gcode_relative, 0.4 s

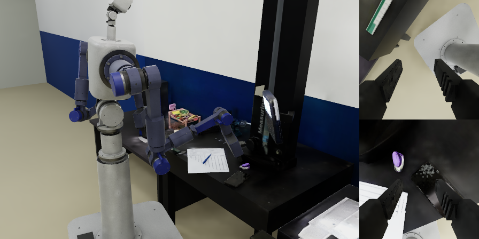R 544 -263 114, 45 3 -89, -21 -97 -14, 39. L 208 237 102, 12 -8 -99, -57 -82 0, 38. Base. Camera -285 -1499 845, 36 87 -34, 92 -38 0

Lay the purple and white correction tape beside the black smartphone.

T1 G91 G1 X-21.2 Y-19.9 Z11.1 A-0.1 B0.0 C-0.3 S39.9
T2 G91 G1 X0.0 Y0.0 Z0.0 A0.0 B0.0 C0.0 S37.9
